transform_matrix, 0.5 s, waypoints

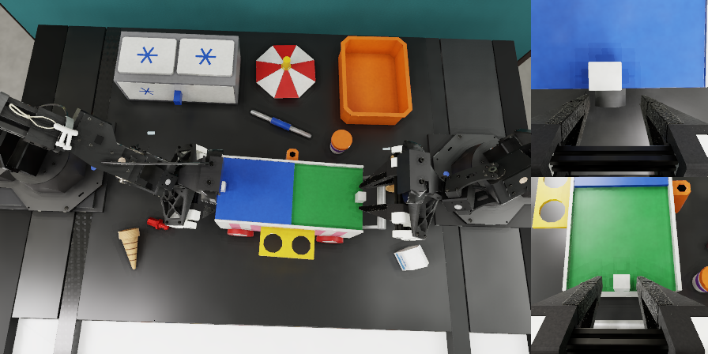R -80 -168 149, 3 71 -71, 100 -5 -1, 35. L -69 117 67, -4 -50 -87, -100 7 0, 50. Camera -219 13 791, 26 0 -97, 3 -100 1
right matrix: 0.044 0.999 0.032 -0.080 0.705 -0.054 0.707 -0.168 0.708 -0.009 -0.706 0.149; gripper: 0.035
left matrix: -0.055 -0.998 -0.037 -0.069 -0.865 0.066 -0.498 0.117 0.499 0.005 -0.866 0.067; gripper: 0.050

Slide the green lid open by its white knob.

right matrix: 0.044 0.998 0.042 -0.079 0.709 -0.061 0.702 -0.165 0.703 -0.001 -0.711 0.142; gripper: 0.000
left matrix: -0.049 -0.999 -0.020 -0.065 -0.869 0.053 -0.492 0.115 0.492 -0.007 -0.870 0.059; gripper: 0.008
